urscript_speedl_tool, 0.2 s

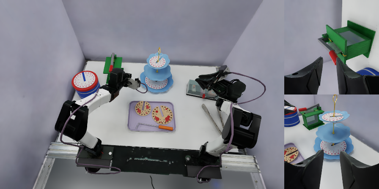R 334 647 561, -75 -12 65, 66 0 75, 31. L -124 714 647, 25 42 87, -8 91 -41, 26. Camera 921, 1 83 56, 100 -1 0

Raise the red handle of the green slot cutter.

speedl(in_tool([0.000, 0.000, 0.000, 0.00, 0.00, 0.00]), a=5) # right
rq_move(168) # right
speedl(in_tool([-0.091, 0.106, 0.011, 0.12, -0.23, -0.07]), a=5) # left
rq_move(183) # left
